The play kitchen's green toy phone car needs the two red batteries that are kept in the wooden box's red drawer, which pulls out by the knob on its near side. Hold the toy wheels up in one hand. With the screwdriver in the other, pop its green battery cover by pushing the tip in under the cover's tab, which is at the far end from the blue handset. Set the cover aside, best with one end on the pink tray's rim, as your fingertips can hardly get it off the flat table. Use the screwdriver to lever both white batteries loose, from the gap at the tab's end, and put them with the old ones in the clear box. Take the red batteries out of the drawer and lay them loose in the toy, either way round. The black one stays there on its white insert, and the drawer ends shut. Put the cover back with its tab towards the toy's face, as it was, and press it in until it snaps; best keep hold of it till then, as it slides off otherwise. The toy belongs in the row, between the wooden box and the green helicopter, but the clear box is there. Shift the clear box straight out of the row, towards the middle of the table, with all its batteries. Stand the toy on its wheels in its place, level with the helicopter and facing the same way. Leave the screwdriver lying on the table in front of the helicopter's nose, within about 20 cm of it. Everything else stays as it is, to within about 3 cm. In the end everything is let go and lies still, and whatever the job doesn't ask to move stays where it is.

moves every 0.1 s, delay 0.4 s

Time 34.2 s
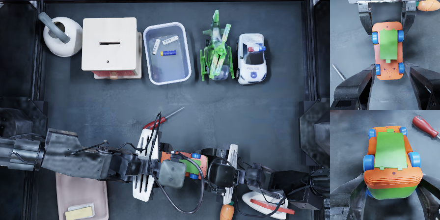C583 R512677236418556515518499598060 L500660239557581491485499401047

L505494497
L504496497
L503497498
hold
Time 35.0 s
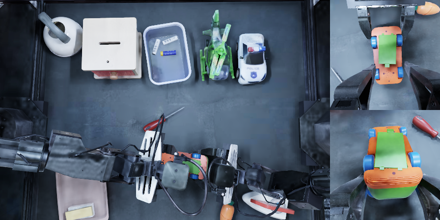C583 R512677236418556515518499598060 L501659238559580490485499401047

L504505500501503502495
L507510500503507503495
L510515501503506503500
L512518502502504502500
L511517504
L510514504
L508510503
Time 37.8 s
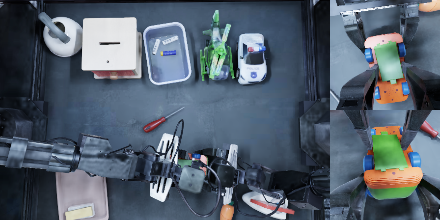C583 R512677236418556515518499598060 L508668237555583488477502403036

L499500504
L499501504
L499501503
L499501503
L500500503
L500500503
L499501503
L500500502
L500500502
L500500502
hold
L500500502
hold
L498494502
L496488502
L489479501
L485472499
L473476488501499501490
L462485480501498504490
L448495474502494509490
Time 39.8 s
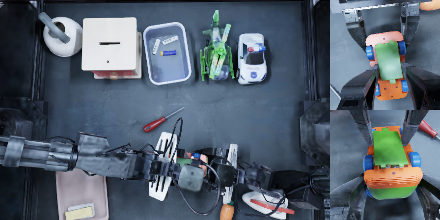C583 R512677237418556516518499598060 L506666240554584490479501402036

L440501471503491514490
L437503471505489517490
L437505472505488519490
L437514476505490517490
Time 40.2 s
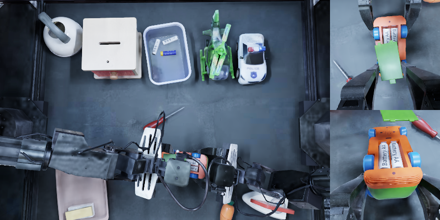C583 R512677237418556516518499598060 L494661240548587495488500401036

L438522479504493513490
L449529484502497508490
L458533487501500504490
L472528490
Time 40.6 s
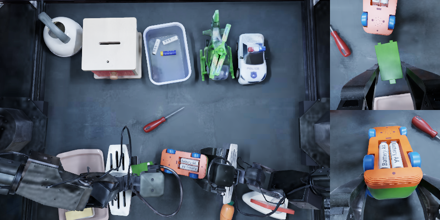C583 R512677237418556516518499598060 L471664233527596506508504400036

L481521490500504499490
L489511490500504499490
L494505490500504499490
L497502490500504500490
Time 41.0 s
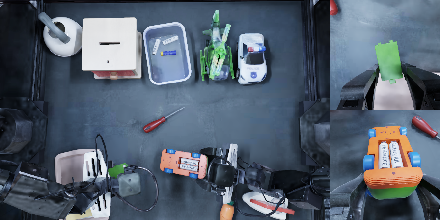C583 R512677237418556516518499598060 L456674232518598509514507401036

L498501490500504500490
L498502490500504500490
L498502490500504500490
L499502492500503499490
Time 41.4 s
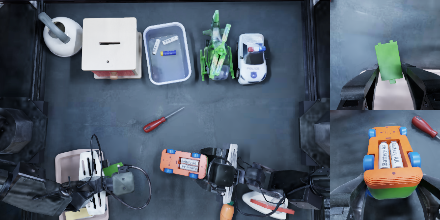C583 R512677237418556516518499598060 L454677232519598509514507401036

L499501495
L499501498
hold
hold
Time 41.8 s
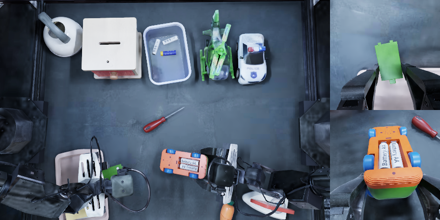C583 R512677237418556516518499598060 L454677230519598509511507401036

hold
L499502501
hold
hold
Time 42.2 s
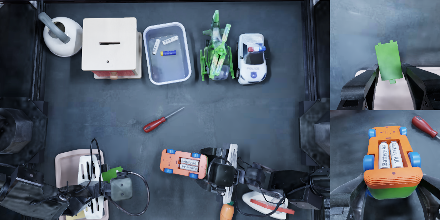C583 R512677237418556516518499598060 L454677229520598509510507401036

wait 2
L497505500501504501490
L495510500502509501490
L494516499502511501490
L494519499501510500490
L497518499501506500490
L498516500
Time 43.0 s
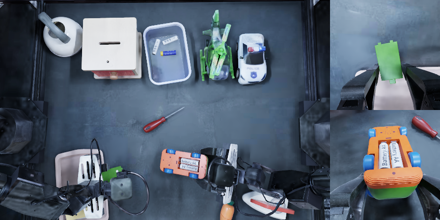C583 R512677237418556516518499598060 L453679229519598509506508401036

L500512500
L500510500
L500505499
L500502500
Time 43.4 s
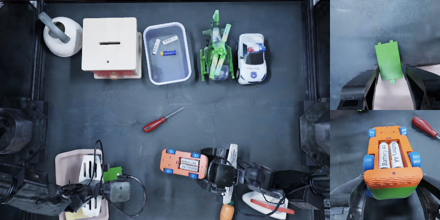C583 R512677237418556516518499598060 L451685229520598509498509400036

L499502500
L499502500
L498502501
L498502501
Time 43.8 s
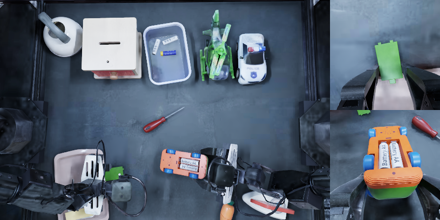C583 R512677237418556516518499598060 L452687229521597509497509400036

L498502500
L499502500
hold
L499502500500500500514
L498502500500500501513
L498502500500500501511
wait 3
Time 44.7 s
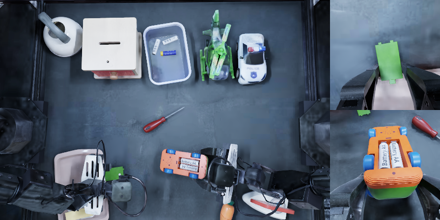C583 R512677237418556516518499598060 L452687229520598509497510400046

hold
L500491500
L500483501
L503472500498499498500
L507465500496499497500
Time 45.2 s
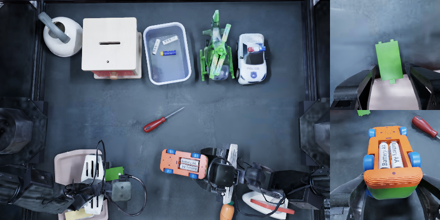C583 R512677237418556515518499598060 L451687229520598509498510400047

L512465504489494493500
L516469510482490491500
L521476520475483485500
L524482526470479481500
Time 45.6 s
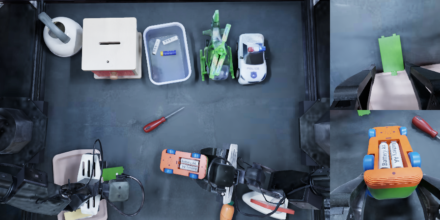C583 R512677237418556515518499598060 L450682229518598509496509401047

L525486528474478475500
L525488526480478473500
L517491518489484480500
L516493520498484482500
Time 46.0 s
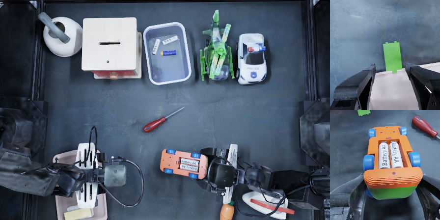C583 R512677237418556515518499598060 L455674234532594486509483402047

L517492523505484480500
L520490519508488480500
L515492517511489488500
L506499515510489496500
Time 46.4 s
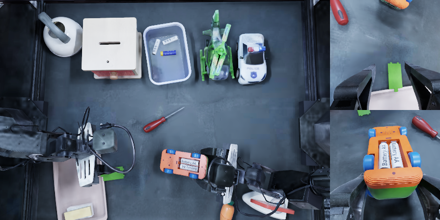C583 R512677237418556515518499598060 L461671242558579482522463409047

L510499523516484496500
L517500528519480498500
L522502531521479502500
L520511524516483505500
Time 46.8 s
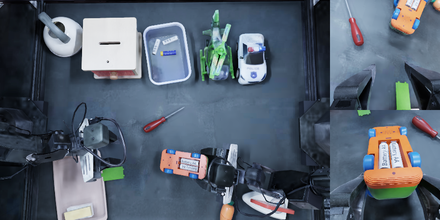C583 R512677237418556515518499598060 L466669248572569498525471408047

L517518517511488505500
L514519509506494503500
L511517506503497501500
L509509504
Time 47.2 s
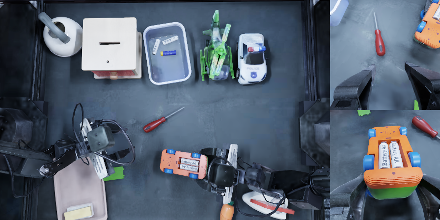C583 R512677237418556515518499598060 L471672258566568532547496412047

L507502503
L506497503
L505497503
L505497503
